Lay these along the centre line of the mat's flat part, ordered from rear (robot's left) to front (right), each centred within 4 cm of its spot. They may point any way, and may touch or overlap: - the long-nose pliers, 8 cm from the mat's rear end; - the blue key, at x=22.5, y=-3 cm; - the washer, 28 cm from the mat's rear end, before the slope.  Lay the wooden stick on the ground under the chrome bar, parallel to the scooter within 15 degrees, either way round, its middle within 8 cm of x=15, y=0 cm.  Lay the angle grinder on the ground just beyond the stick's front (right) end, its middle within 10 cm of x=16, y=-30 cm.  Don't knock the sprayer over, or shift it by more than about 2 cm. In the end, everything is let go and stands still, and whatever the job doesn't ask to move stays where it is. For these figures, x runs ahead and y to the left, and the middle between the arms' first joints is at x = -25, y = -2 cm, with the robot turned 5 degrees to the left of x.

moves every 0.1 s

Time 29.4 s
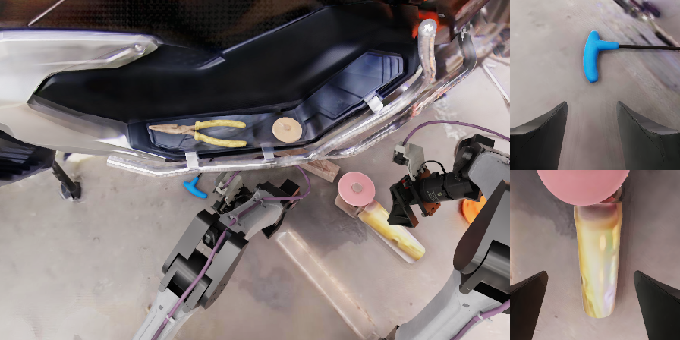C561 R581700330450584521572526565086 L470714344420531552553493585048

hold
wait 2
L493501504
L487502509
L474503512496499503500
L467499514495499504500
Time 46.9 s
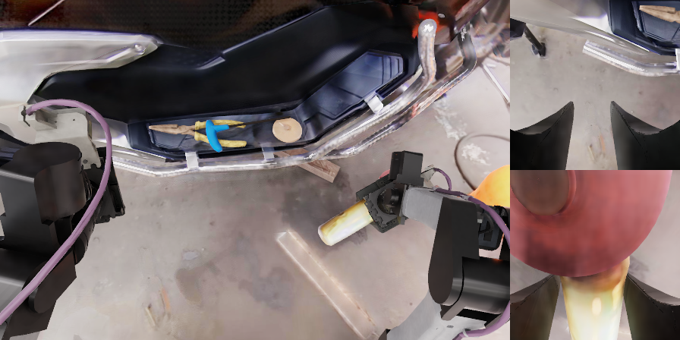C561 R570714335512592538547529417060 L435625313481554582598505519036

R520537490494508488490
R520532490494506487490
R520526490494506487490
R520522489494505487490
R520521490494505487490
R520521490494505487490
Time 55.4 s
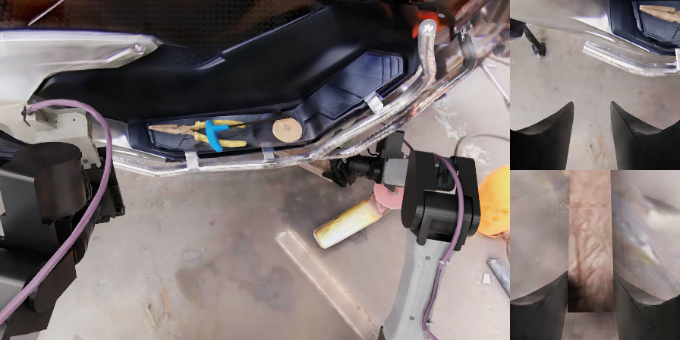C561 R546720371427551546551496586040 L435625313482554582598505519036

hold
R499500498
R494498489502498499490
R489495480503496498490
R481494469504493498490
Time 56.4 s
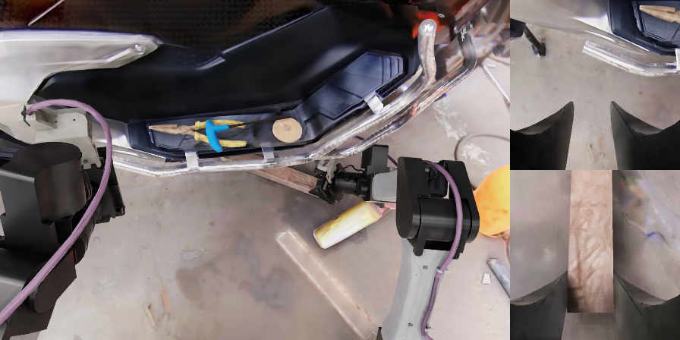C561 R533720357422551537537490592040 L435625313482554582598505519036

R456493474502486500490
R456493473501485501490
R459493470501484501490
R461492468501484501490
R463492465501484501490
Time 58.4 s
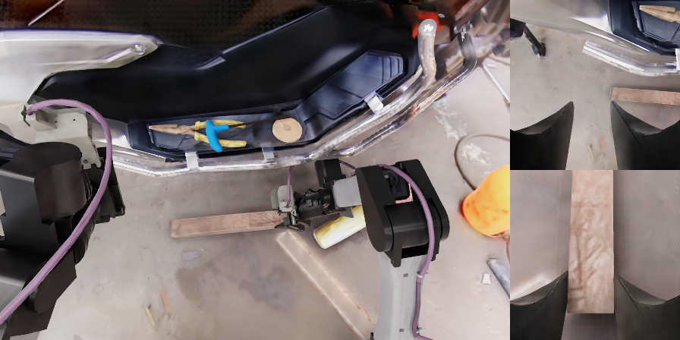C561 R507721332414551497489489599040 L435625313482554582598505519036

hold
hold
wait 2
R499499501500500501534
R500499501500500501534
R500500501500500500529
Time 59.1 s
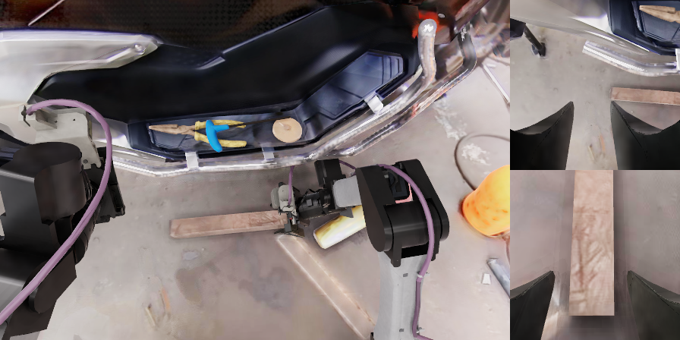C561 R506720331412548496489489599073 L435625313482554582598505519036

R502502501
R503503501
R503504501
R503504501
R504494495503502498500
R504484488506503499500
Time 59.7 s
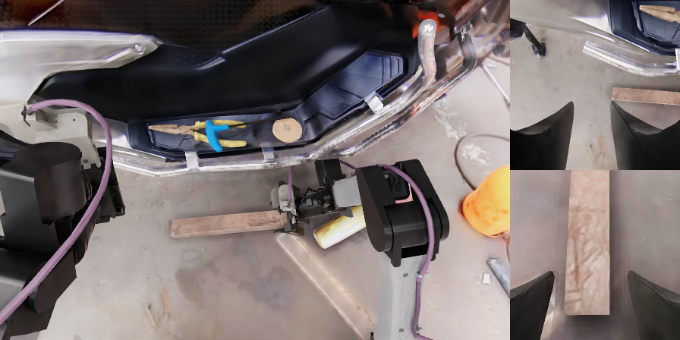C561 R507720331413549498490486599073 L435625313482554582598505519036

R507470474506506498500
R508456469508508497500
R509450467506509496500
R510454464502510495500
R510462465498509495500
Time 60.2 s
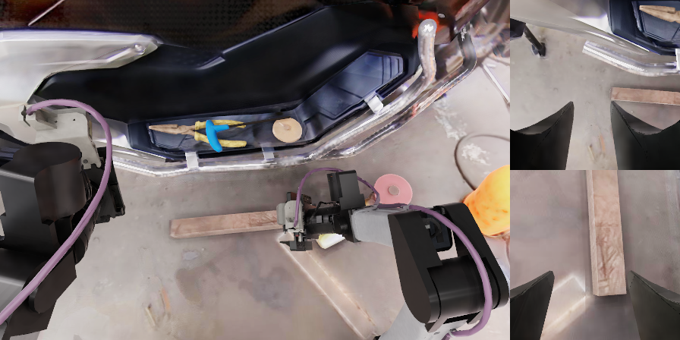C561 R510702320415551510497476597073 L435625313482554582598505519036

R509468465495508495500
R507473468494507495500
R505475471495506496500
R504486480497504497500
R504496488498503498500
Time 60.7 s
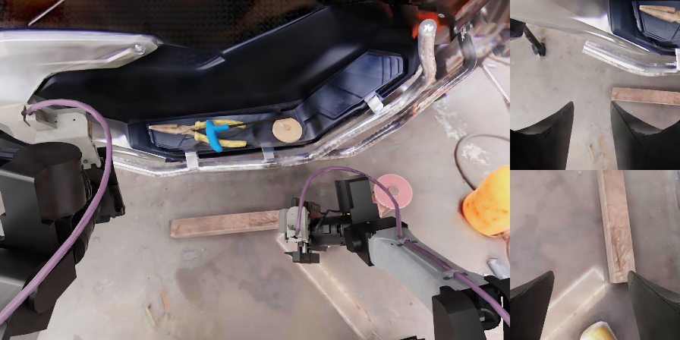C561 R511691311418555513502479598073 L435625313482554582598505519036

R504504490497503498500
R504504490497502499500
R503503491497501499500
R502502492
R502501494
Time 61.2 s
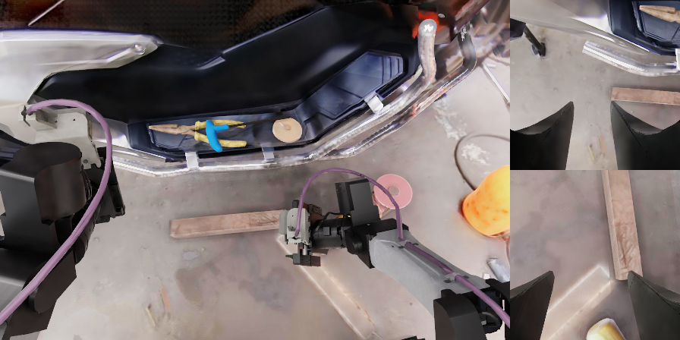C561 R512692310419557513503482598073 L435625313482554582598505519036

R501500496
R501500498
hold
hold
hold
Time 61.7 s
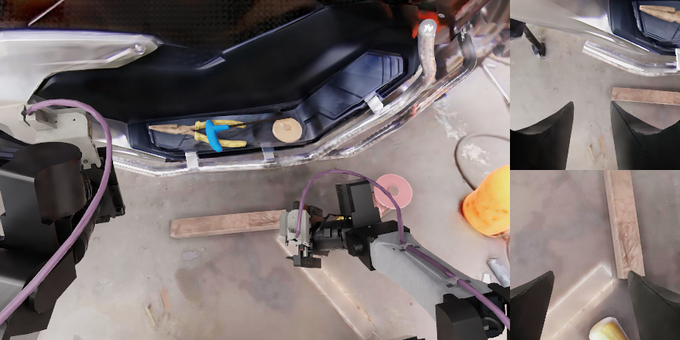C561 R512691309419557513503482598073 L435625313482554582598505519036

hold
hold
hold
hold
hold
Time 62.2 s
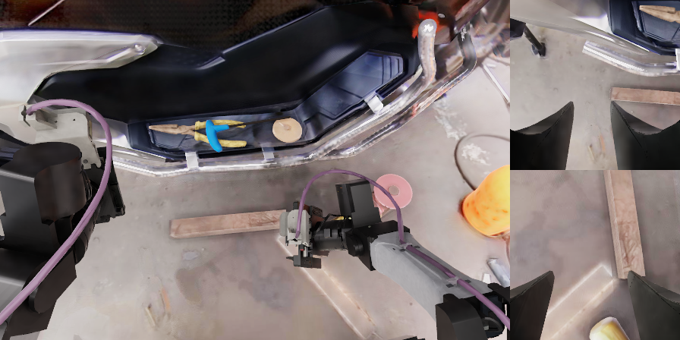C561 R512692309419557513503482598073 L435625313482554582598505519036

hold
hold
hold
hold
hold
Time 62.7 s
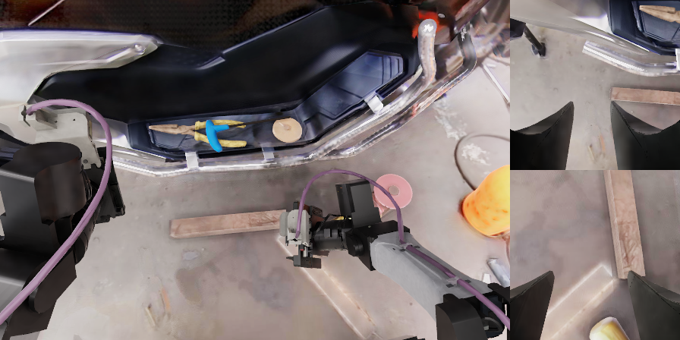C561 R512692309419557513503482598073 L435625313482554582598505519036

done
